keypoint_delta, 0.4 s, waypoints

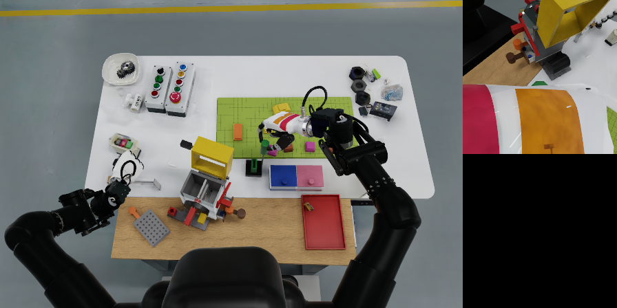R 83 981 467, -62 64 -45, -61 -2 79, 22, tips -71 113 181, -80 165 200, -69 120 145, -87 120 134, -108 124 127. L -373 1161 434, -33 94 -3, 32 15 94, 34, tips -1 139 171, 4 196 183, 17 144 132, 32 153 122, 53 161 116. Camera 1207, -1 91 41, 100 2 0

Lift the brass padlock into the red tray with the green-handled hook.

R480501507493499511512500485t500500500i500500500 L500500500502501504499499496t500500500i500499500r500500500
